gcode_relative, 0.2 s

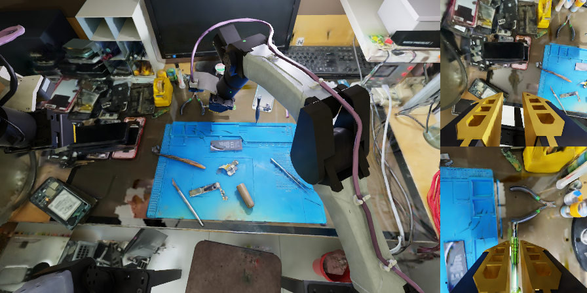R 485 60 60, 13 47 -87, 99 -5 13, 11. L 264 340 214, 41 7 -91, 17 -99 0, 25. Camera 61 -6 552, 49 6 -87, 6 -100 -4

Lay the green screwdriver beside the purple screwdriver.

T1 G91 G1 X13.9 Y-10.4 Z7.8 A0.2 B0.7 C-7.9 S0.0
T2 G91 G1 X0.0 Y0.0 Z0.0 A0.0 B0.0 C0.0 S25.4
